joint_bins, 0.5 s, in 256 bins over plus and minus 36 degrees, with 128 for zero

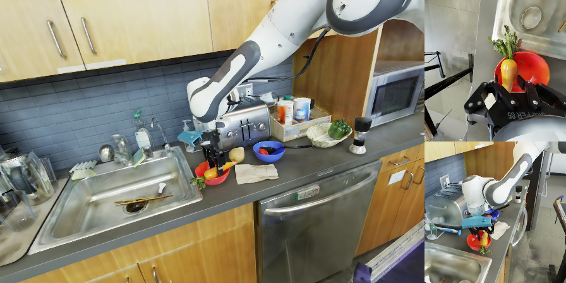R joints 23 46 5 -86 -1 123 114, 591 321 53, -16 -1 -99, 98 6 -16, 57. Camera -24 598 493, 83 -37 -42, -46 -88 -12

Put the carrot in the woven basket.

128 127 128 128 128 127 129 9
